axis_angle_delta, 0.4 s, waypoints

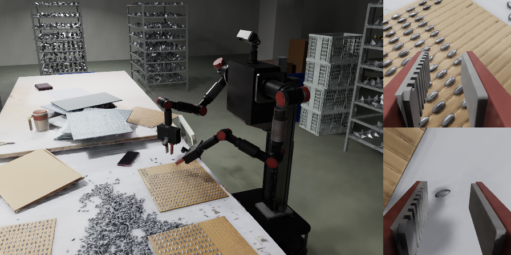R 438 -159 64, -2 -3 -100, 59 -81 1, 27. L 446 46 92, 63 -47 -61, -60 -80 0, 20. Camera 938 1617 888, -32 -88 -34, -94 34 0

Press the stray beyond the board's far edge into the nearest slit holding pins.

right position: -1.5 0.5 -3.2; rotation: 0.00 0.01 1.00 6.0; gripper: 2.7
left position: 1.4 9.1 1.8; rotation: 0.20 0.29 0.94 4.6; gripper: 2.0
